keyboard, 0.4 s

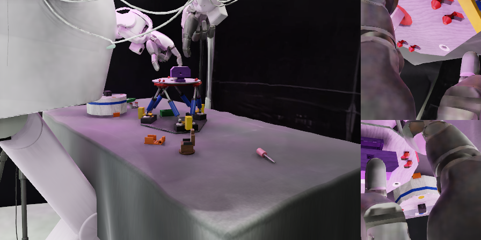R 25 15 983, -6 100 3, -16 2 -99, 28, tips -50 -78 196, -47 -113 195, -27 -78 95, -8 -80 90, 11 -87 79. L -52 76 1201, 10 92 -37, 87 9 48, 73, tips -61 53 196, -61 140 197, -30 81 94, -8 84 90, 10 90 79. Camera 267, 0 22 98, 100 0 0

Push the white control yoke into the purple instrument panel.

R> z3 L> a4 f15 w27 k1 q3 l1 z3
